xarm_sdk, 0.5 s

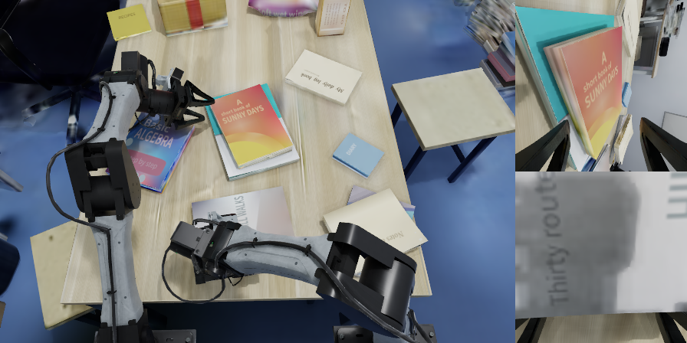R 172 73 14, 17 3 -98, 15 -99 0, 98. L 543 138 98, 19 -85 -50, 11 -49 87, 64. Camera -35 9 842, 47 0 -88, -2 -100 -1
right.set_servo_cartesian([172.2, 73.4, 14.0, -179.8, -10.1, 8.3])
right.set_gripper_position(849)
left.set_servo_cartesian([543.0, 138.2, 98.3, 119.9, -0.1, 12.7])
left.set_gripper_position(557)

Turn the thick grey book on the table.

right.set_servo_cartesian([195.5, 81.5, 19.7, -179.1, -11.8, -0.6])
right.set_gripper_position(850)
left.set_gripper_position(556)
